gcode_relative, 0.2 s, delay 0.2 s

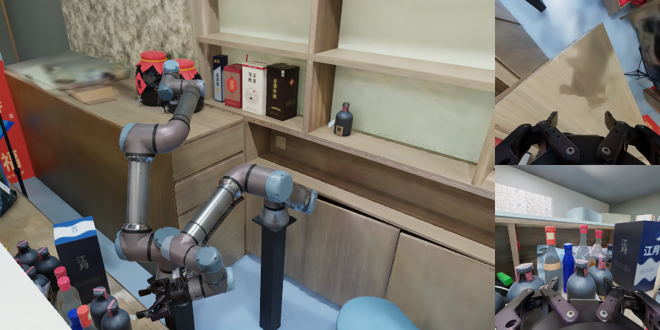R -159 540 164, 56 80 -21, 82 -57 0, 86. L 640 -179 453, 43 -24 -87, 53 85 2, 88. Camera -1034 904 1119, 63 -62 -46, -70 -71 0

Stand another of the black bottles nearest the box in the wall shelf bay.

T1 G91 G1 X15.8 Y21.8 Z-6.1 A0.0 B0.0 C0.0 S68.5
